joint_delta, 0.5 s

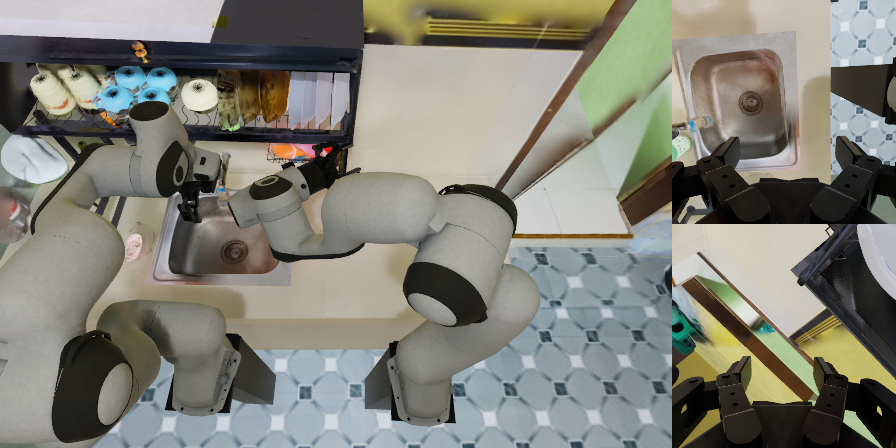R joints 26 3 34 -126 -73 77 -46, 434 -77 582, 61 -78 -11, 59 36 72, 56. L joints 0 -41 1 -154 1 114 46, 328 309 494, 0 0 -100, -100 1 0, 85. Camera -172 -46 1312, 49 0 -87, 4 -100 2

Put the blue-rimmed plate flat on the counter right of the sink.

R509482510459380574280499
